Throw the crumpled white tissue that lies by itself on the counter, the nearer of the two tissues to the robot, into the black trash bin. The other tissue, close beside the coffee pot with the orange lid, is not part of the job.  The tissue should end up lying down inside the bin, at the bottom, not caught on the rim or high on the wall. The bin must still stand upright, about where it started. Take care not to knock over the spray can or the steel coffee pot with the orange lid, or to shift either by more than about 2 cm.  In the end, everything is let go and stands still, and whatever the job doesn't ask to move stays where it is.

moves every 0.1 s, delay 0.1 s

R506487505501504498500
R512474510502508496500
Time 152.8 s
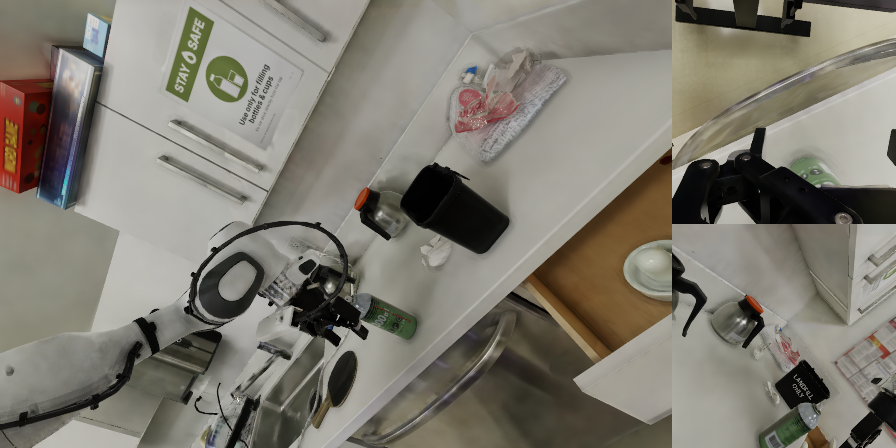C513 R399571356477597488411484542088e369460264

R523459519503513493500
R533447525504517490500
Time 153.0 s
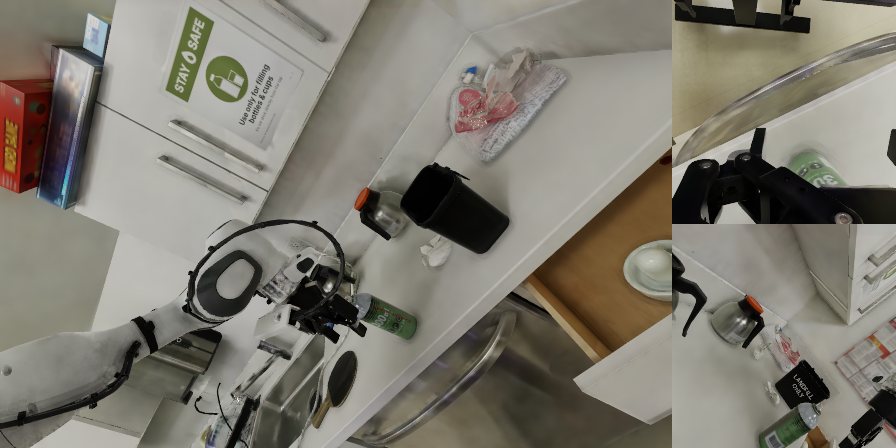C513 R400569358478597490412485545088e369460264

R539451527503518490500
R540460528502517491500
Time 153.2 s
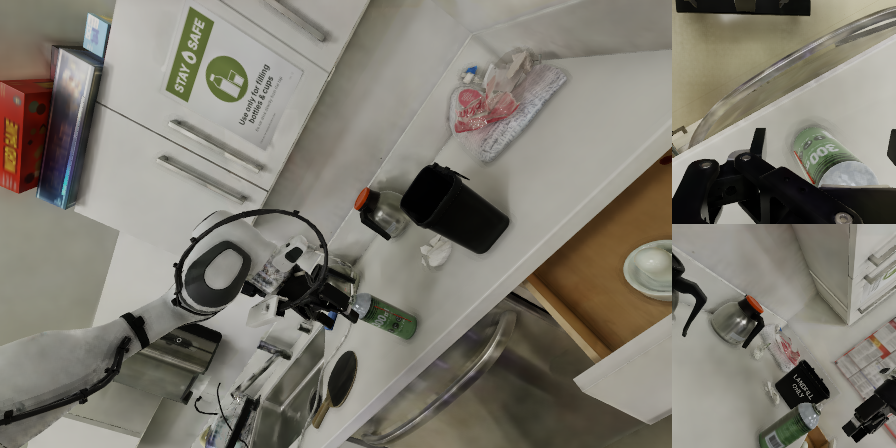C513 R404562363482598494415487551088e369460263

R538471528501516492500
R538488531500515492500
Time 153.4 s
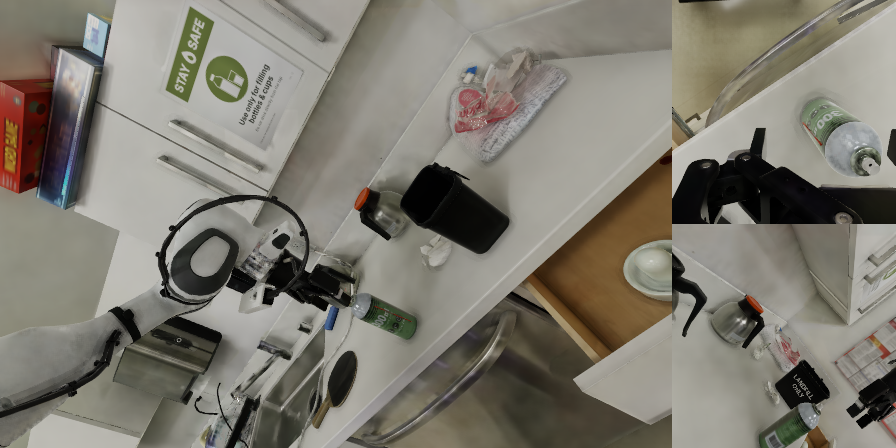C513 R409556367486599498419489558088e369460263

R538501535500515492500
R538509538500515492500
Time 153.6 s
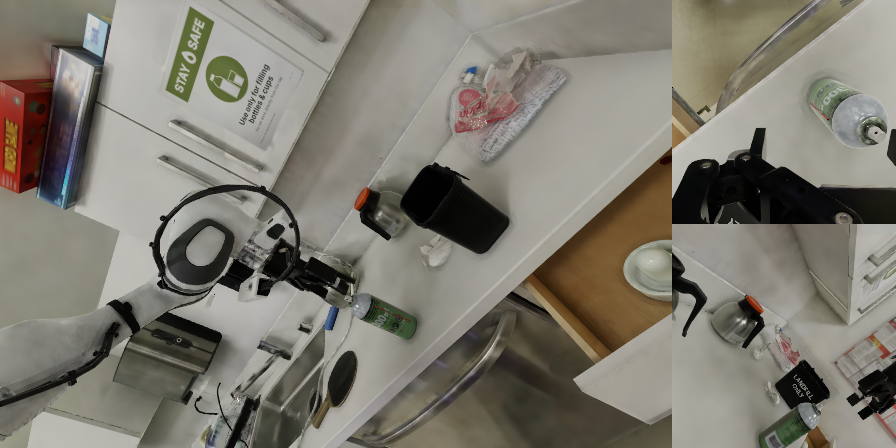C513 R414554370489599500423491563088e370460265

R537518540501515492500
R536522539501514492500
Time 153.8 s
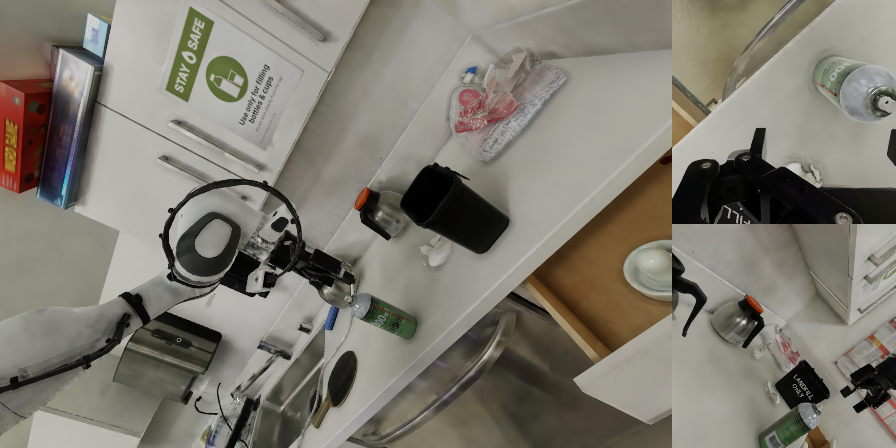C513 R418555375493600502427494568088e372460270

R534525538502514492500
R532528537502514492500
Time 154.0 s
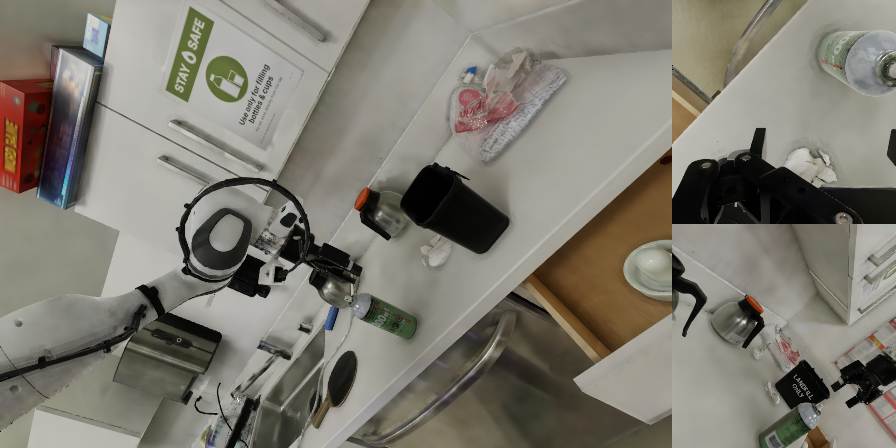C513 R423559380496600503432495573088e374461274

R530529536502515492500
R529530535502515492500
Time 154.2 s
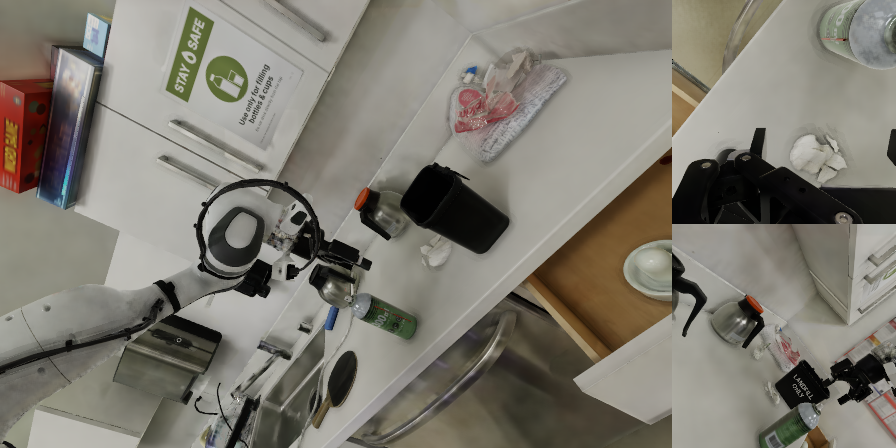C513 R427563385500600504437497577088e376462279

R528532534503515492500
R527533534503514491500
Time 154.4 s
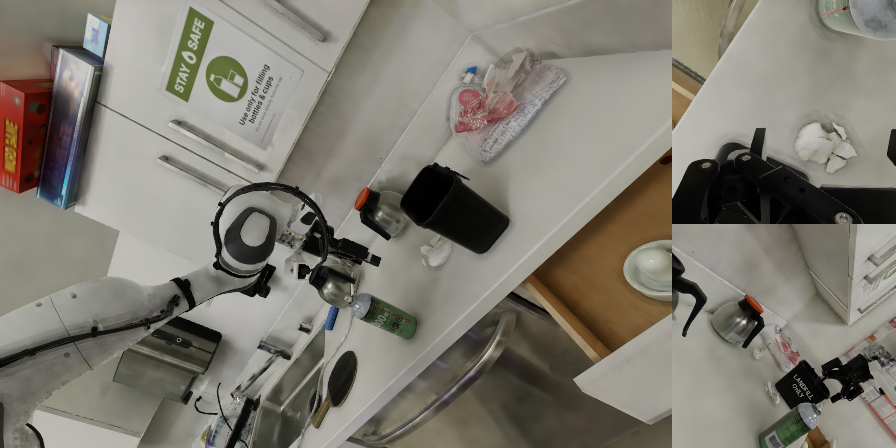C513 R430568389504600505442498582088e379464284

R526534534503514492500
R524534534503514492500
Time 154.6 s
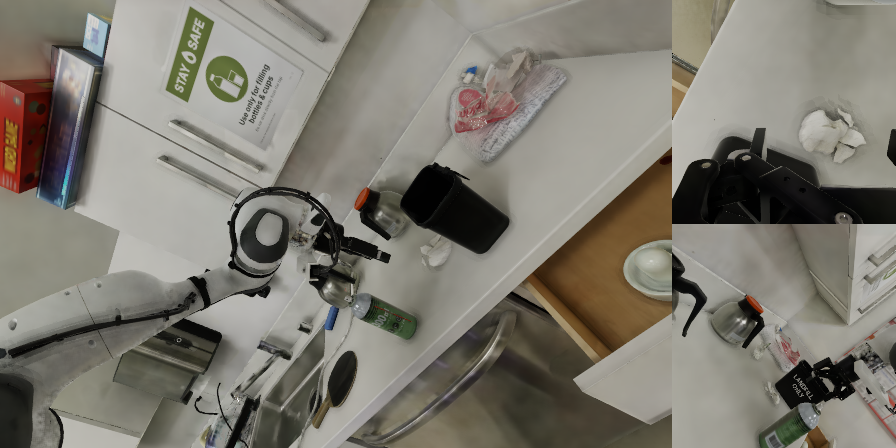C513 R434574393508599506448499585088e381465288

R521533534503514492500
R519529531502512493500
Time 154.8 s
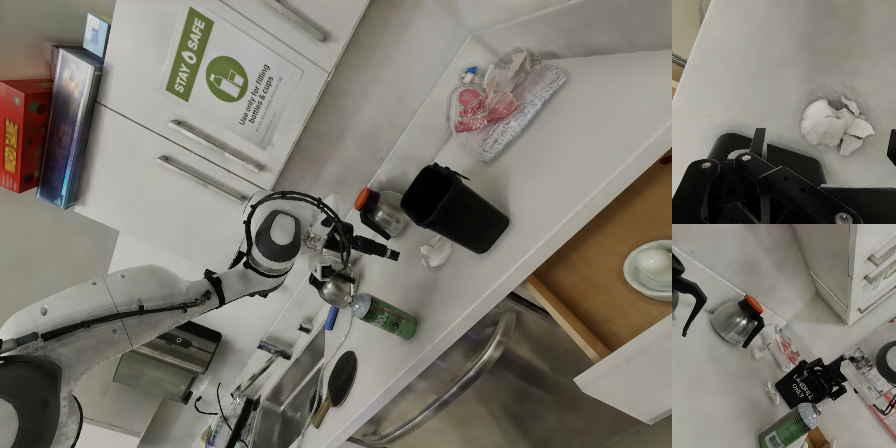C513 R437579396512599507454499589088e383467293

R516523527502510494500
R516518524502509494500
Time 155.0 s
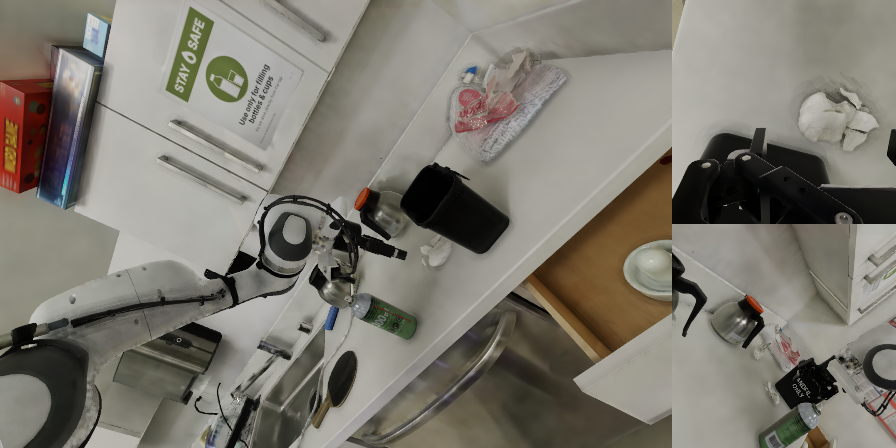C513 R439584400515599507459500591088e385470297

R515513520502508495500
R514510518502506495500
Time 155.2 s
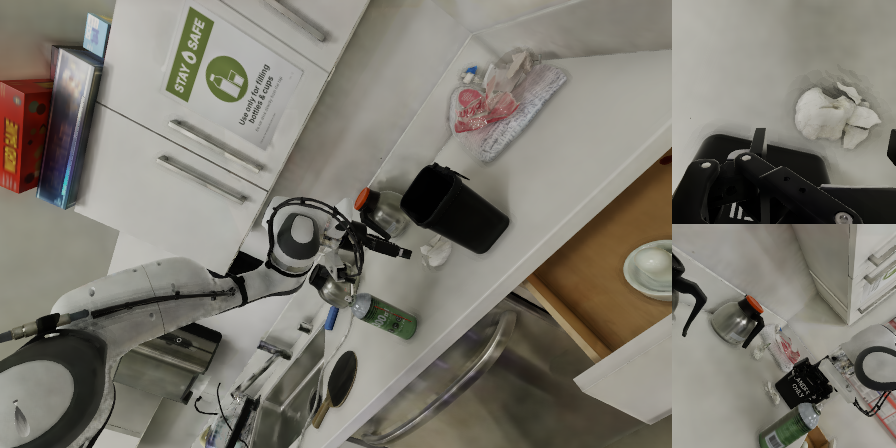C513 R440587403517598507462500593088e386472300

R512507515501505496500
R511506514501505496500
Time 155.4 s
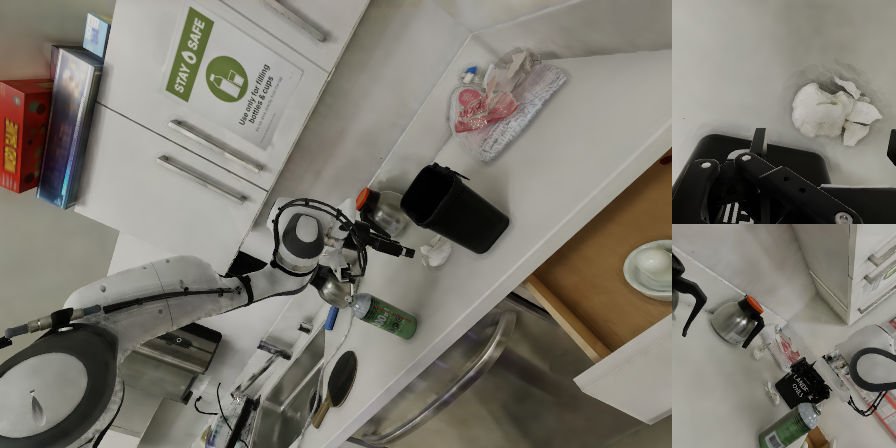C513 R441589404519598507465500594088e386473302

R510505513501504496500
R510505513501504496500
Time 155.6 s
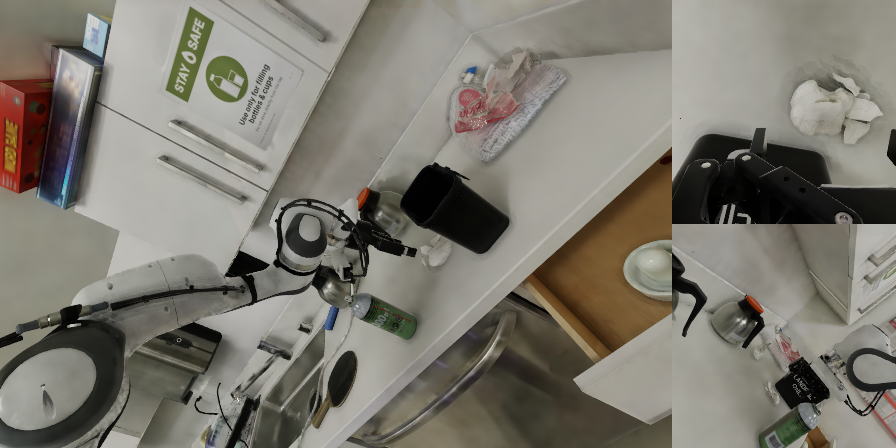C513 R442590405520598507467500594088e387474304

R509505512501504496500
R509504511501503497500
